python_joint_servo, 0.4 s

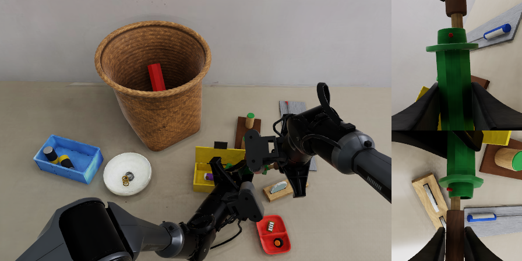R joints 20 102 -67 -9 45 -71, 375 -212 129, 32 -6 -94, 95 6 32, 15. L joints -57 137 -71 -28 -57 71, 389 -134 77, 82 -55 -13, -42 -43 -80, 26. Camera -15 -27 723, 63 1 -78, 2 -100 0
right.servo_j([0.355, 1.780, -1.166, -0.160, 0.779, -1.236])
right.gripper.move(0.015)
left.servo_j([-0.991, 2.388, -1.236, -0.494, -0.995, 1.232])
left.gripper.move(0.026)

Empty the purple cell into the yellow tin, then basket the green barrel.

right.servo_j([0.299, 1.743, -1.157, -0.143, 0.791, -1.314])
right.gripper.move(0.000)
left.servo_j([-0.995, 2.392, -1.241, -0.496, -0.998, 1.225])
left.gripper.move(0.000)
